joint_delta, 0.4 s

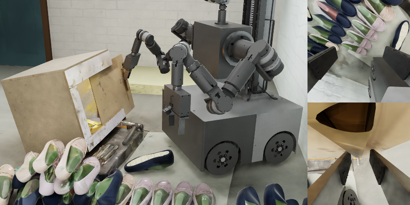R joints 126 -54 69 114 34 -121 -114, 350 -551 269, 27 -19 -94, -62 -79 -2, 32. L joints -135 -78 114 -103 -36 137 -39, 419 408 324, 1 2 -100, 1 -100 -2, 86. Camera 960 1612 909, -33 -88 -34, -94 35 0

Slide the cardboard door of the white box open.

R462529540513510514475499
